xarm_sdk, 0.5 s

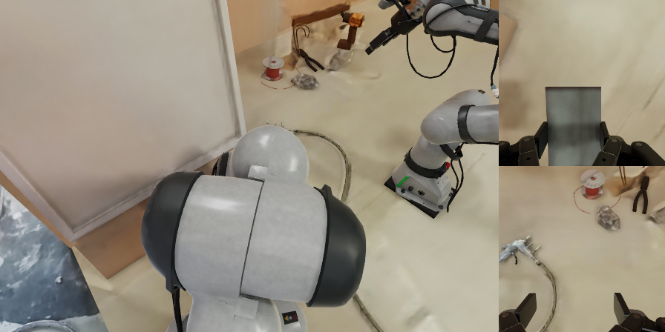R 345 -498 399, 48 0 -88, -2 -100 -1, 90. L 238 122 108, 0 2 -100, -91 -41 -1, 61. Camera -89 489 945, 47 -42 -78, -67 -74 0
right.set_servo_cartesian([344.7, -497.9, 398.8, -179.3, -28.5, -1.7])
right.set_gripper_position(850)
left.set_servo_cartesian([238.2, 121.8, 108.5, -179.2, 1.1, -65.6])
left.set_gripper_position(583)

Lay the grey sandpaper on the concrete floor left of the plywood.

left.set_servo_cartesian([250.9, 188.4, 126.7, -179.9, 0.2, -56.2])
left.set_gripper_position(337)
